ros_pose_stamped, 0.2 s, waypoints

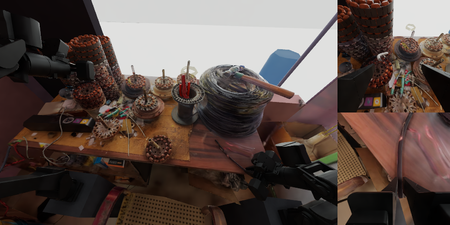R 151 -294 14, 31 39 -86, 78 -63 0, 8. L 353 399 301, 79 0 -62, 0 -100 1, 86. Camera -34 17 569, 64 7 -76, 11 -99 0
right_pose: {position: {x: 0.1514, y: -0.2944, z: 0.0141}, orientation: {x: -0.871, y: -0.417, z: -0.234, w: 0.113}}
right_gripper: {position: 0.0084}
left_pose: {position: {x: 0.3533, y: 0.3993, z: 0.3014}, orientation: {x: 0.900, y: 0.003, z: 0.436, w: 0.002}}
left_gripper: {position: 0.0860}

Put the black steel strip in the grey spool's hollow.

right_pose: {position: {x: 0.1507, y: -0.2958, z: 0.0204}, orientation: {x: -0.872, y: -0.417, z: -0.231, w: 0.114}}
right_gripper: {position: 0.0000}
left_pose: {position: {x: 0.3533, y: 0.3991, z: 0.3016}, orientation: {x: 0.900, y: 0.003, z: 0.437, w: 0.002}}
